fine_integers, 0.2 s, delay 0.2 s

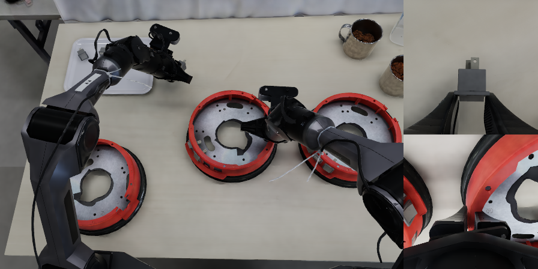R 338 -104 63, 27 -2 -96, 5 100 0, 8. L 505 151 71, 37 -32 -87, -51 -86 10, 23. Camera 0 1 853, 38 8 -92, 6 -100 -7
33788,-10392,6268,723,28693,-127,812,50470,15112,7105,27507,-7169,6629,2337

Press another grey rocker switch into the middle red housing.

32998,-10455,5275,565,28936,-377,0,46947,10679,10564,26823,-5921,8303,1674
